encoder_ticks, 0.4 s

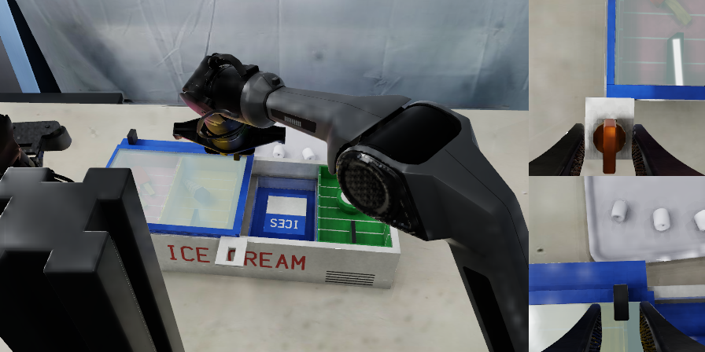R joints 46 128 -108 -29 55 62, 439 17 123, 55 -4 -83, -6 -100 1, 25. L joints -16 78 -44 3 44 -12, 267 238 120, 32 -3 -95, -8 -100 1, 32. Camera -157 -48 592, 75 2 -66, 3 -100 0
2566,3505,821,1718,2675,2751,25,1865,2932,1553,2084,2553,1914,32

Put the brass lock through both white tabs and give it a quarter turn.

2564,3516,817,1695,2665,2776,24,1865,2932,1553,2084,2553,1914,32
